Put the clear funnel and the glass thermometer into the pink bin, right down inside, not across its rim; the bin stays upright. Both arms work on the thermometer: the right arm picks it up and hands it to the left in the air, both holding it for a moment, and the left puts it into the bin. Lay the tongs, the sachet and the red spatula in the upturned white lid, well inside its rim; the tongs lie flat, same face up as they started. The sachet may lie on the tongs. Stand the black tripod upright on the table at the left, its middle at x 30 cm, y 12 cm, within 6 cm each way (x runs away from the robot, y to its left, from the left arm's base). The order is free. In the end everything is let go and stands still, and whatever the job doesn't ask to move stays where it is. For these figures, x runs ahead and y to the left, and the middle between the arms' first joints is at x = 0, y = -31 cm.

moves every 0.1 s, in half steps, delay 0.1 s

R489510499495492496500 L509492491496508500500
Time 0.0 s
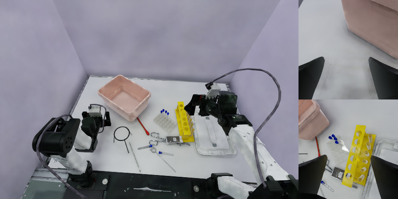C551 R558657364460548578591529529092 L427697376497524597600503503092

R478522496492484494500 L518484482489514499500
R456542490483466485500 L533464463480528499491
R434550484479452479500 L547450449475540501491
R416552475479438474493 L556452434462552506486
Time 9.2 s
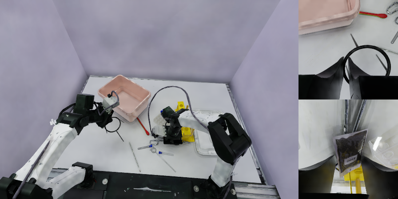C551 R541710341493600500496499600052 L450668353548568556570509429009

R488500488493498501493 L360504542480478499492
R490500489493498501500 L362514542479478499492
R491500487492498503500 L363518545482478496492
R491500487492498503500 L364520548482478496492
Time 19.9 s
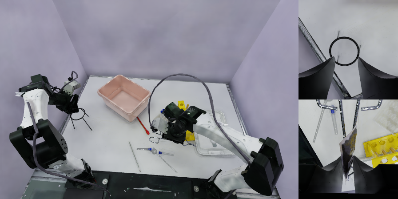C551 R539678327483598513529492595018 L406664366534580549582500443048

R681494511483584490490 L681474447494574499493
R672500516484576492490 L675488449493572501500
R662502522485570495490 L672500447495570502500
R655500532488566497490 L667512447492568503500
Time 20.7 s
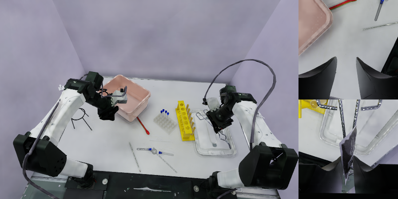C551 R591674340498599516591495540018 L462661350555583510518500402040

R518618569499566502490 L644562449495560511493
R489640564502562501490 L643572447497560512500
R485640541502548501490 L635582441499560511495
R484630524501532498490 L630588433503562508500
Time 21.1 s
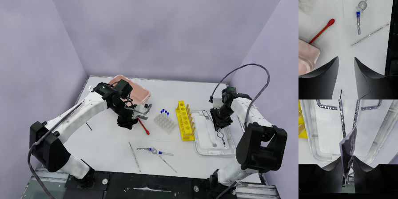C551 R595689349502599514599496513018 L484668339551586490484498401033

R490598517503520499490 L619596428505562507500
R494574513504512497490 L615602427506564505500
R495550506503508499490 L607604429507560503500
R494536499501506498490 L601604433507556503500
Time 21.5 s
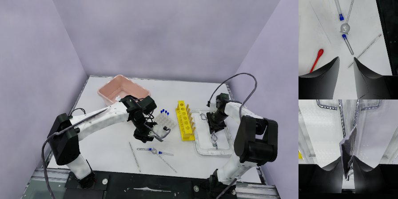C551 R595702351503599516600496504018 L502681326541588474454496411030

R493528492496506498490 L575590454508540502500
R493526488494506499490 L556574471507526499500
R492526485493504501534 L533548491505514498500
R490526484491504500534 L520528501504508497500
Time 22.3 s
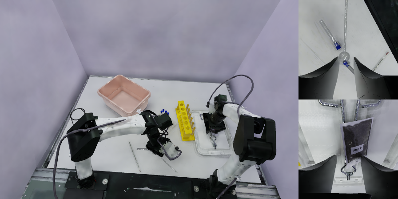C551 R595704352506598517600494502051 L515694317535588470437499422030

R496510489 L501518498
R496510489 L501512498
R496510489 L501506498
R496508489
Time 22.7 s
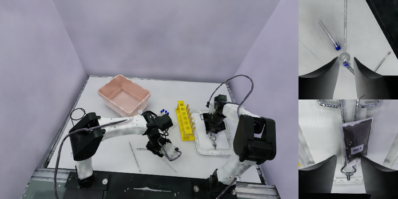C551 R595705352506598517600494501051 L515697318534589469436498423030

R496508489
R496508489
R496508489
R496508489
R496508489
R496508489
R496508489
R496508489
R496508489
R496508489
R498490495502500501500 L510512494
R499472502509500500500 L521526488
R498446508518500500500 L531544482
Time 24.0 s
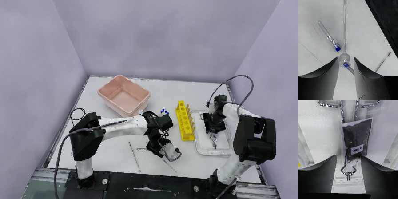C551 R595705352506598517600494501051 L515697317534589469435499424030

R498422514528498498500 L536558480
R477394507533492500494 L530554483
R455378496534486503494 L525542490
R433368479530478508485 L520530494501494498500
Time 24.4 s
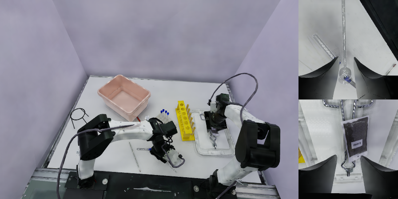C551 R594697353507596526600493501048 L519705313532589468433498426030

R421368466525474512489 L517524497499494497500
R424376459518474513485 L512520499
R430378462517474515492 L505514498
R442392472514480511492 L503508499
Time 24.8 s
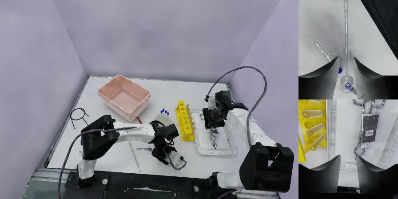C551 R583682349499593537599496512031 L522708313533589469433499426030

R455408478513484511500 L501504498
R472436484510490507500 L501504498
R485452490509494504500 L499504497
R493460497510496503500 L499504497499496502470
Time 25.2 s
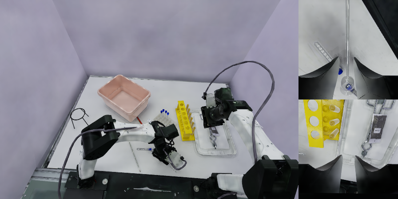C551 R577674346493592539598500519026 L522708313534589469434499425030

R495460502512498503500 L497504496499498502470
R494458504512498503500 L498502499499498502481
R495458506514498502500
R495462506513498502500
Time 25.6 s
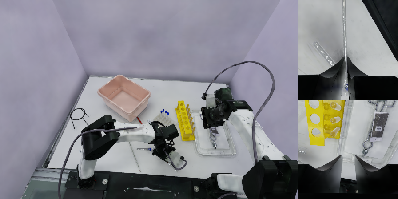C551 R577673345492592539598500519026 L522708313534589469435498424005

R497472505510498503500
R496490503
hold
R502506501
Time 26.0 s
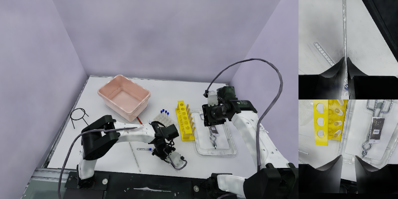C551 R576668346491589544598500520026 L522708313534589469435498424005

R502506501
R502506501 L502486501502500496496
R502504501 L505472503503500493496
R502504501 L511452505506500487496
R502504501 L515432505509500482496
R502504501 L517422506510500478496
R502504501 L517416506511502477496
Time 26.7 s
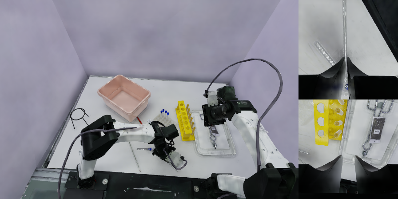C551 R576668346491590544598501520026 L523707313535589470435500424005

L513434506509502482496
L509454504506500487496
L505468503504500491496
L505472503503502493496
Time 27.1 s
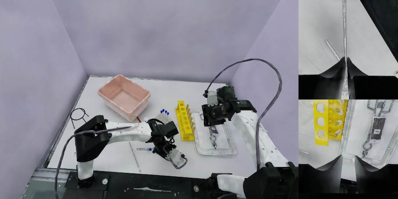C551 R576669346491590543598501520026 L524701313540587472435505424005

L505472503503502493496
L505470503503502493496
L505472503503500493496
L504474502503500493496
L504482502
L502494501
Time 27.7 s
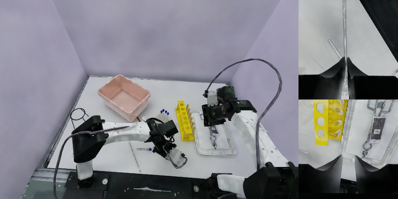C551 R576669346491590543598501520026 L525698314543586473435509424005

L500504500
L498506499
L498506499
L498506499
L498506499
L500506500
L498506499
L498506499
L498506499
R479504503503496499500 L479498508
R457508506504494500500 L460488514503498499496
R415518510508488502500 L421470531504496495496
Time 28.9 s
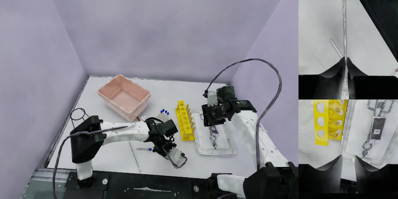C551 R575669346490590543598500521026 L524697313543586473435509424005

R382526514513486504500 L393446546509494491496
R360534519517486506500 L375422566511492486496
R352534527521488508500 L368416567514494485496
R348538534523490509500 L363426563511498487496
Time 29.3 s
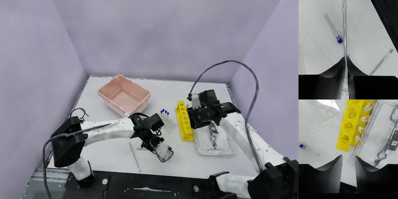C551 R556673345483588544593500536026 L508691321547586480440514421005

R349540536524492509500 L359438554507502490496
R349546536525492512500 L360442555506504492496
R349548536526490515500 L362444551504504491496
R349552532527490517500 L371442556504506491496
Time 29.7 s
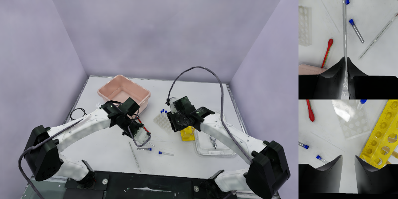C551 R533681347475585547588499548026 L487680334552585490447523418005

R347556527527490517500 L382432565508508488496
R358558523526490519500 L408424589511510486496
R370558522524492520500 L426428604510510483496
R406546530520498518500 L455450621508510484496
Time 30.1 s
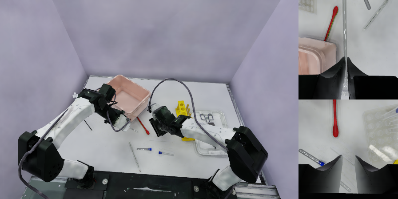C551 R512693347467580549582498558026 L467671348554584498452529417005

R434532537517502515500 L474462632508508484496
R460508532515506514500 L497472640510506485496
R474494525512506512500 L509476648510502483496
R482484518511506510500 L517486654510498483496
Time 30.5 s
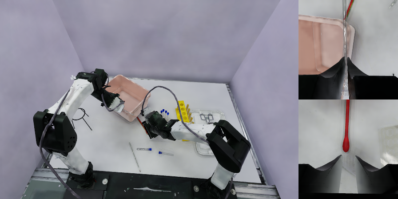C551 R503701350463577552580499560026 L462667371557582502452535419006

R488488512507506508500 L520494656510496483496
R491490509506506505500 L524504658510494483496
R492492507506506505500 L525510656510492483496
R493492505505504504500 L520540634508492484496
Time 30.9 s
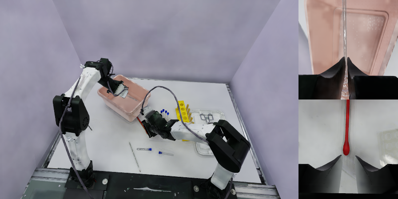C551 R502700352462575554581499559026 L465668396560579508454542422006

R495496502 L515566612505490485496
L508594566502492487496
L504600546503494488496
L502604528505496489496
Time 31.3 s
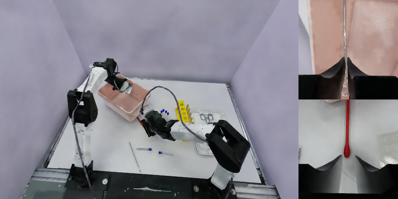C551 R501699352461573556582499557026 L467681410562578510457544421006

R502502496 L500608522505496489496
R502504496 L501592525508496488496
R504502497 L501578525508496488496
R504502497 L501556525508496488496
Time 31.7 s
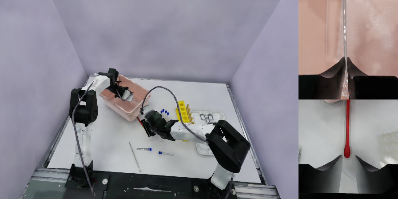C551 R501699352461573556582499557026 L467698410562578510457544421006

L502542523505496489496
L502524519503498488496
L500514513501498489496
L499508506500498491496
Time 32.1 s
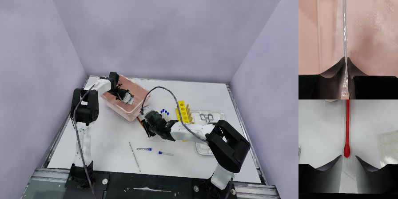C551 R501699352461573556582499557026 L467704413562577513458547422006

L498506504498498490496
L499506502498498490518
L497506501497498492518
L497506501497498492516
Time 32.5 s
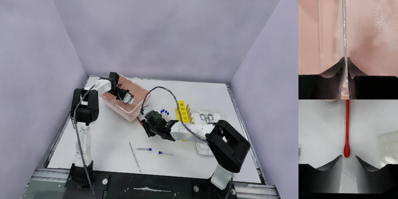C551 R501699352461573556582499557026 L468704413563576513458548423013

L496506500495498496500
L498506499
L501504498
hold
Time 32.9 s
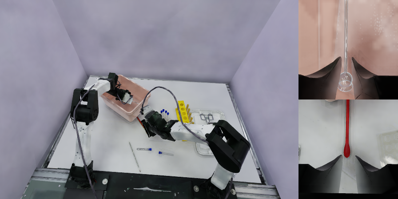C551 R501699352461573556582499557026 L467705413565575513461548422022

L501494498
L500494500
L500494500
L500494500
L502494501
L501494503
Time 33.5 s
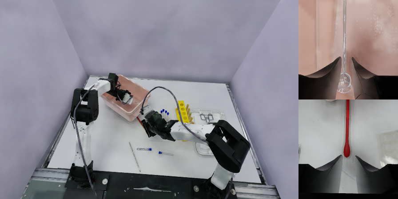C551 R501699352462573556582499557026 L467706413565575512461547421022

L501492503
L502492505
L501494503
L500494504
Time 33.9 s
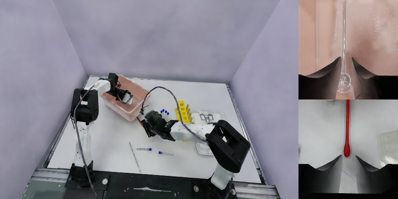C551 R501699352462574556582499557026 L467705413565575512461547421022

hold
hold
R490510511 L502474501
R480522519 L500452500
R470536530 L500404500
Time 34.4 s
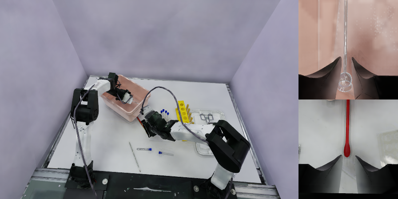C551 R501699352462574556582499558026 L467704413565575512461547421022

R459546540 L501366498
R457538544 L497332492500498500500
R460522543505500507500 L496312480497494501500
R463510540507500508500 L480330444484476501500
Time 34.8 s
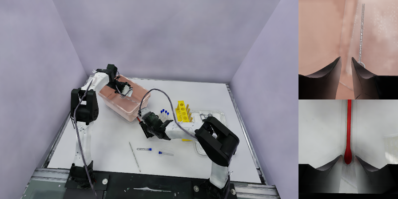C551 R499707354464576553582499558026 L468687417566574514461549422022

R465508541507500508500 L465356410471456501500
R471504537507500508500 L452406384458438500500
R479502530506500505500 L444434382453428500500
R485504522 L439460391455422496500
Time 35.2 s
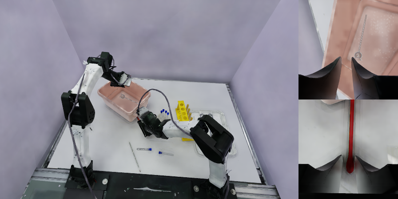C551 R496708356462575554582499558026 L465665407564575518476542413022

R486504520 L437474405458418495500
R486504520 L431486412460416490505
R486504520 L432484419466416488505
R488504516503500504474 L434482420470416483505
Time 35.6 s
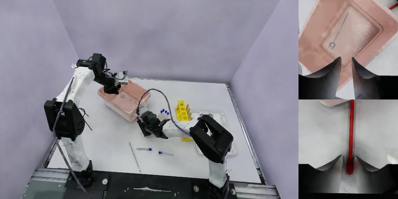C551 R495708357461574555581499558026 L458660390559578523510521403025

R496504509502500501474 L437480423476416482500
R500504504500500500483 L440484422477416478500
R502504501 L439488424481416475500
R500504500 L441494425483418474500
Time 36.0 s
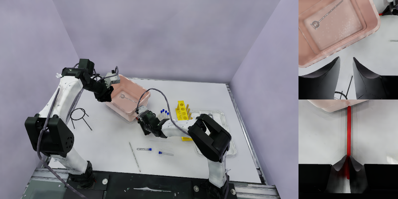C551 R494708359460573556581500558005 L449657375556576533547504412027

R503504499 L442496428484418473500
R504490495 L443498428488418470500
R506476492 L443500430491418469500
R511456487 L443504430493418468500
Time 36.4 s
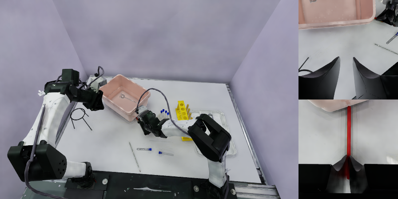C551 R494708359460573556581500558005 L441655361550573547576488436027

R515436483 L446504432496420467500
R517428479 L448506433501422465506
R513418482 L451508432504424464505
R506428487 L453510435506428465505
